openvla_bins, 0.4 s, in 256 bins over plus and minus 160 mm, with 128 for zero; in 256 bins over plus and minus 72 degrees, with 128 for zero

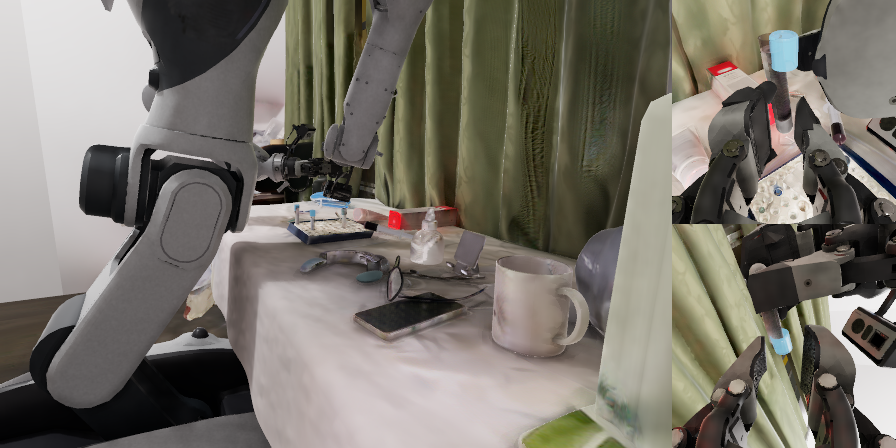R 4 -190 1118, -11 -11 99, -97 -21 -13, 25. L 5 -154 1144, 97 2 -25, -25 19 -95, 12. Camera 259, 0 -98 -21

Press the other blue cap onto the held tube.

129 122 126 95 130 191 54 128 128 128 128 128 128 0
